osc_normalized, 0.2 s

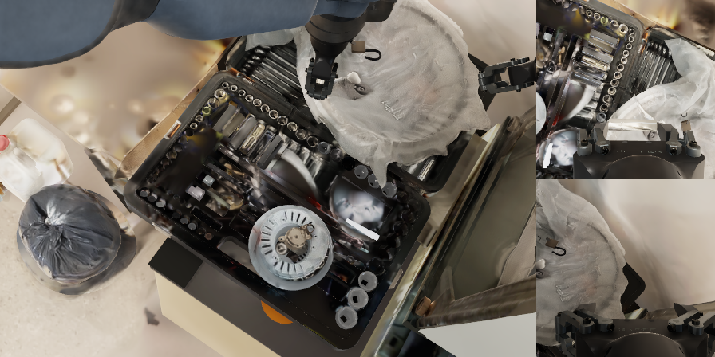R 674 -265 231, 54 -8 -84, 43 -83 36, 103. L 602 -6 159, 19 -12 -98, 98 8 18, 66. Camera 143 51 870, 36 -4 -93, 29 -95 15

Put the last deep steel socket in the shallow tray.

[0.000, 0.000, 0.000, 0.000, 0.000, 0.000, -1.00, -0.093, 0.065, -0.108, 0.052, 0.059, -0.100, 0.12]
